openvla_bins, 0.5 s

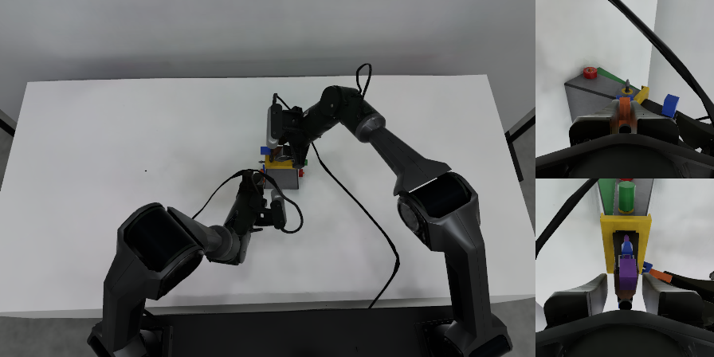R 29 -67 894, -49 34 81, 0 92 -38, 36. L -21 4 906, 24 -60 76, -4 -79 -61, 11. Camera 954, -2 -38 -93

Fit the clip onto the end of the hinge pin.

128 129 129 128 128 128 0 128 128 128 128 128 128 0
